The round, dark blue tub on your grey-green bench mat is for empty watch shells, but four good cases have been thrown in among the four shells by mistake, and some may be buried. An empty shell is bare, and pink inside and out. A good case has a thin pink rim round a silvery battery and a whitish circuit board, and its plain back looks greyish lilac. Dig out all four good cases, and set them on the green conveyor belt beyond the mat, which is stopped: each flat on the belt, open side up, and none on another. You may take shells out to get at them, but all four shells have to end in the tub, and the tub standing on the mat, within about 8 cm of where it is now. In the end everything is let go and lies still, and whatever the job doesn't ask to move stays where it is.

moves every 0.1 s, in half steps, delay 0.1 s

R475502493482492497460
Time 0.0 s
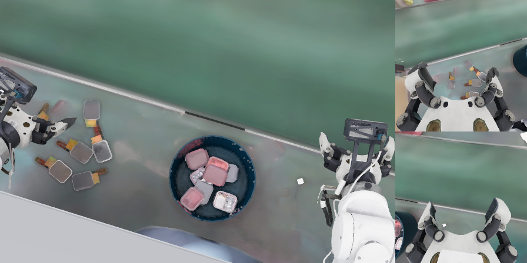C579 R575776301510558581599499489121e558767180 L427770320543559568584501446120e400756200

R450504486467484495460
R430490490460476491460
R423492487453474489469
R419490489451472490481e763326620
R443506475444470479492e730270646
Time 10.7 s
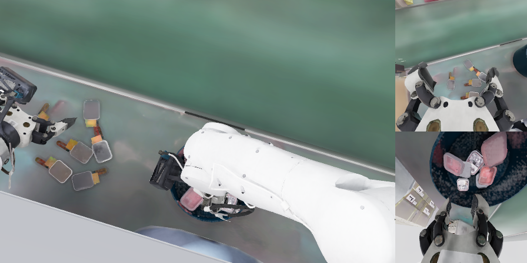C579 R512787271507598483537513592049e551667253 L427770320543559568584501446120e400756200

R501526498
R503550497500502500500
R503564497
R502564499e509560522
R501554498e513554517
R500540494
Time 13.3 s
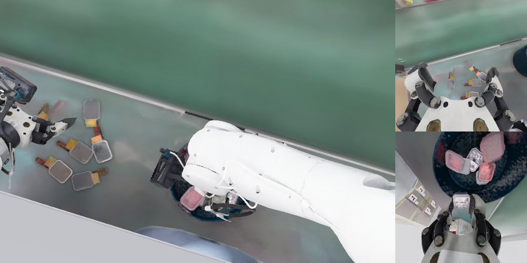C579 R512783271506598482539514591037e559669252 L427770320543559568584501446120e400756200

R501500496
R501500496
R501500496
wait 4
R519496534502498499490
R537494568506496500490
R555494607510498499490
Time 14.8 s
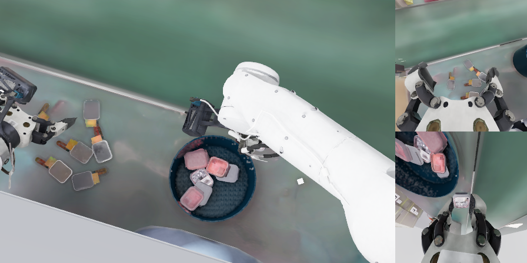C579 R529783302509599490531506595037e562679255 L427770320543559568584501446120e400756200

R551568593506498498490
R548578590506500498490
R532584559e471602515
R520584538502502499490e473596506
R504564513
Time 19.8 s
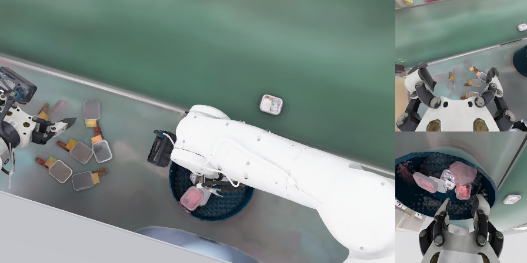C579 R511797286513599491534504594051e557689258 L427770320543559568584501446120e400756200

R509526503
R507520504
R506512507
R506510507
R506504507501502498474
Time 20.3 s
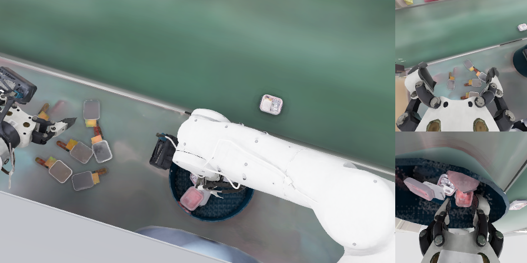C579 R512802286513599491534504594051e557693259 L427770320543559568584501446120e400756200

R506502507501502498474
R506500507502502499483e506508498
R506500507500502500488
R506500505500502500488
R504500505500502500488
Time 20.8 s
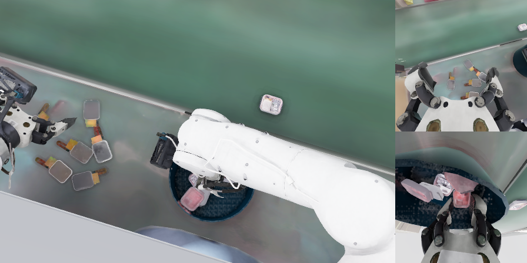C579 R512802286513599491535504594038e557693259 L427770320543559568584501446120e400756200

R504490505
R502480506
R499450504
R496426501
R497414503
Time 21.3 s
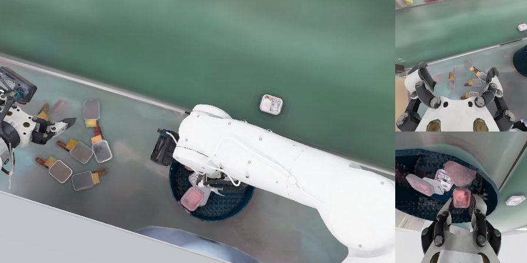C579 R512796286513599491536504593038e558690258 L427770320543559568584501446120e400756200

R499412502
R499446502
R499480502
R499498496
hold
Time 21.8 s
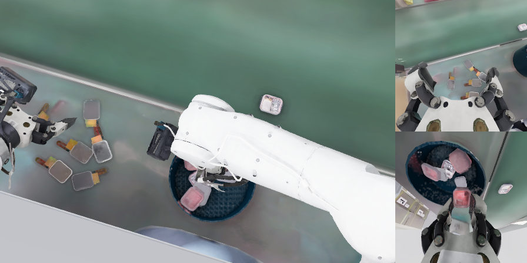C579 R512784287513599491536503593038e561683256 L427770320543559568584501446120e400756200

hold
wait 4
R511512461490494516490
R523526422478492532490
R528542419479496529490
R523554430485498519490
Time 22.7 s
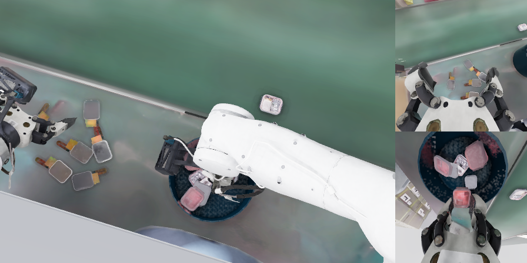C579 R514787278500599483531516594038e570685254 L427770320543559568584501446120e400756200

R512566457490498509490
R506574479
R503558495e499548504
R502536499e502536501
R499520502
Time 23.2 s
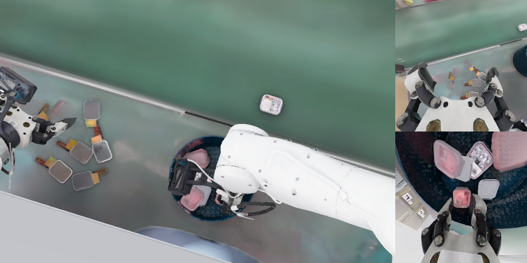C579 R517801270494597478527523593038e575694252 L427770320543559568584501446120e400756200

R499514504
R502508506502502499514
R501506504502500499510
R501504502500500500507
hold
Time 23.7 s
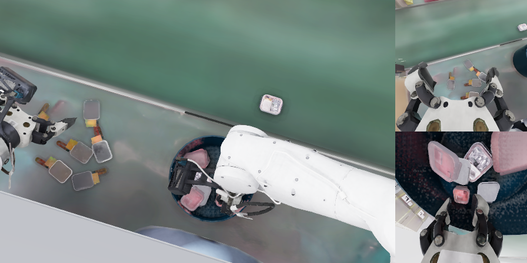C579 R516803271494597478528522593047e575696252 L427770320543559568584501446120e400756200

hold
R501504502
hold
hold
hold
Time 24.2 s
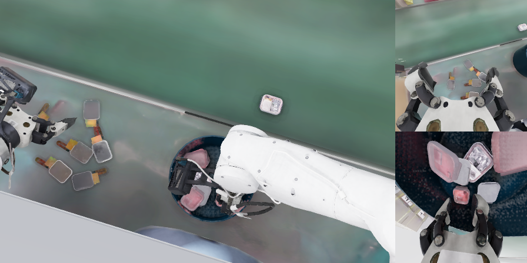C579 R516803271494597478528523593047e575696252 L427770320543559568584501446120e400756200

hold
R500484500
R500466500
R499434511506496498500
R497412520510494497500
R492434548523484493500
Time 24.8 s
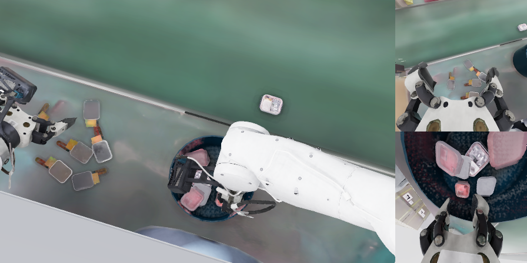C579 R517795272495598479528521594047e576692252 L427770320543559568584501446120e400756200

R488466572534476488500e476482509
R486484556528480488500e474496512
R488488537517488493500
R496494520507494496500
R498496509
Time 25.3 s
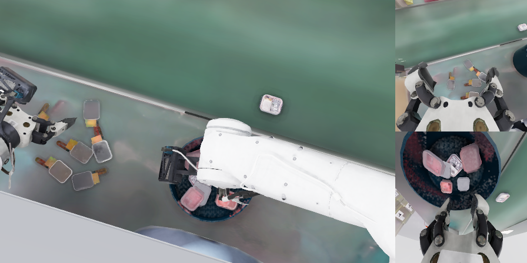C579 R515788284505600498515501599047e572687253 L427770320543559568584501446120e400756200

R499496504
R501496504
R501496504
R501496504
R501496502
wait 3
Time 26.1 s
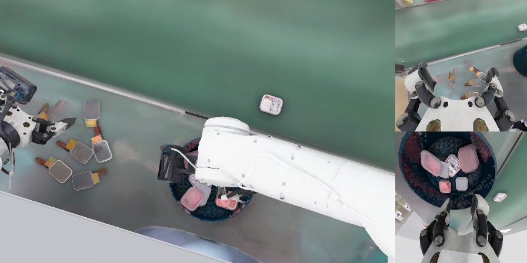C579 R515787285505600499514500599047e571687253 L427770320543559568584501446120e400756200

hold
R500526500
R498552501
R501568496
R501568496
R501556498
R501544496e497538503
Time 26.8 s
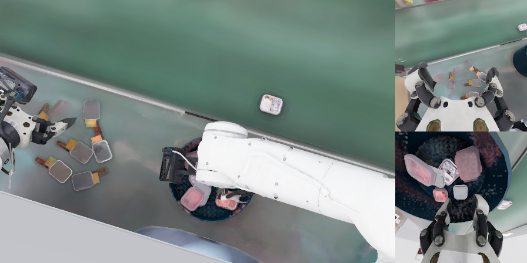C579 R515799286505600500514499599047e569693255 L427770320543559568584501446120e400756200

R501530498e500530500
R499524496
R500516500
R499512498
R499508496500500500478
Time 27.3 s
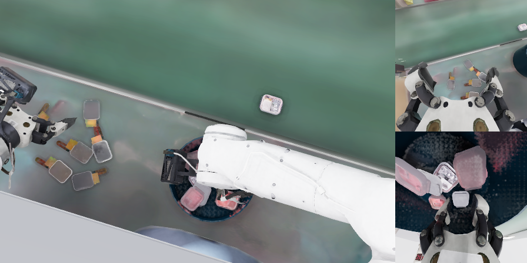C579 R515805286505600500514499599047e569698255 L427770320543559568584501446120e400756200

R499506498500500500478
R499504496498500501486
R499504496498500501490
R499504498500500500490
R499504498500500500490
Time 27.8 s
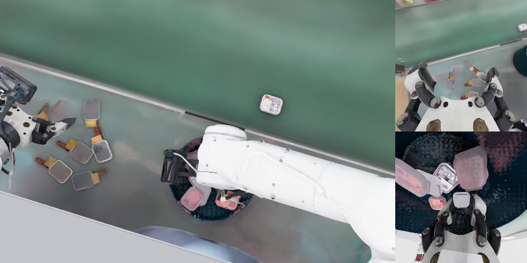C579 R515805286505600500514499599036e569698255 L427770320543559568584501446120e400756200

R499492498
R499482498
R499446498
R498414499
R497398503
R496398501e521452485
R496438501e514476490
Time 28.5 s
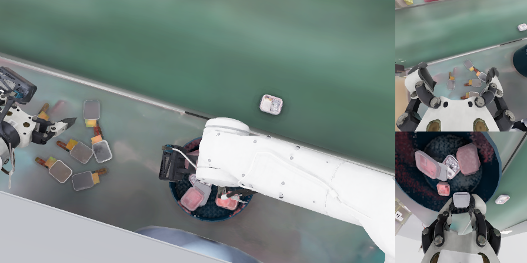C579 R515789285506600499515500599036e572690254 L427770320543559568584501446120e400756200

R496478501
R501498496
R499498496
R499498496
R499498496
R499500496
hold
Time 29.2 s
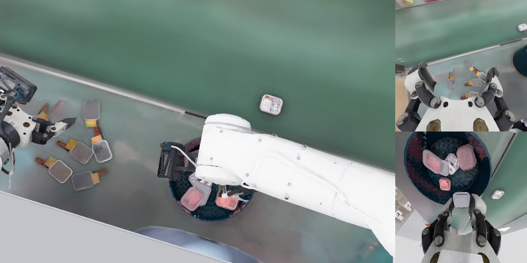C579 R515784286505600500515499599036e574688252 L427770320543559568584501446120e399756201

hold
hold
R501490510504498513490 L532496501490508486460
R502480520509498529490 L563494500478516475460
R507472531512498540490 L583490506471522467460
R506470534514496546490 L594488507468526462473
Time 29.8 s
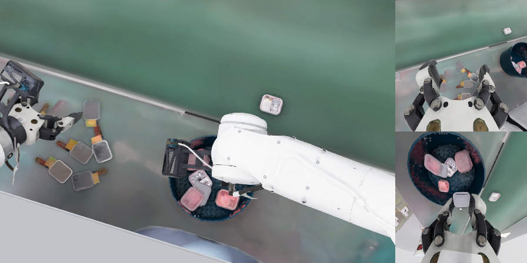C579 R514781288491600504512497599036e581688248 L436770320556559558579483441084e397757207

R508468535514498548490 L597488509468526462485e452490592
R509470531514498546490 L597488509466526462495e454482589
R509472531514498546490e559550439 L595494503464528463500
R507472531514498546490e550556443 L598492506465526460500
R508474535512500548490 L598490508465526460500e509494587
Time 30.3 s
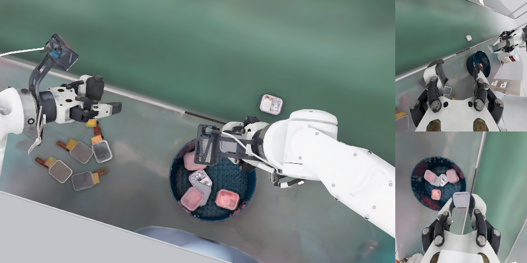C579 R514773297451586515510488599036e598695233 L462767319586546523549440437063e392756229

R514474540514500548490 L600488506465526460500e511488586
R516476539514500546490 L595494505464526465500
R515476537514502546490 L599490504466528462500
R516476539514502546490 L604486505465526460500e565496579
R517478537513500544490 L605486502465524460500e568490576
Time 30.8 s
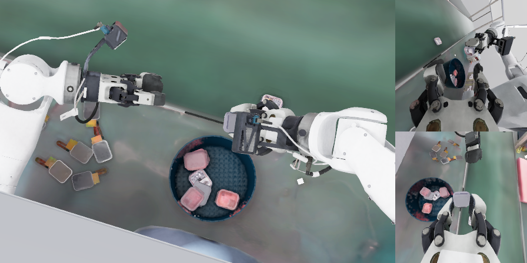C579 R514764306419554523514480597036e603706224 L488763319599513491508411455063e401757248

R515480535512500540490 L600490491472522471500
R512484532511502536490 L599488481478520475500
R507492523507502525490 L573486485484512482500
R507498517505502515490 L550492487488508489500e518490524
R505500509502500508490 L522496496494504493500e495488518
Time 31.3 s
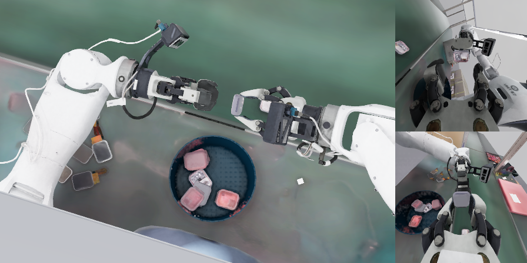C579 R516758313407524526520475595036e602714224 L510759316596485476479405475063e417756259

R504504507 L507506496
R503504503
R503504503
R503504503
R503504503
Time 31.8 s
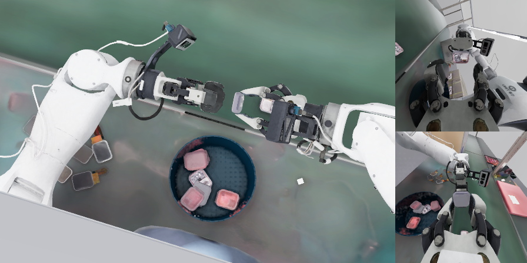C579 R516758313406522526521475595036e601715225 L512759315595484475478405477063e417754261

hold
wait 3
L518494497503500503500
L537490491
L542486485
L540492486e498494509
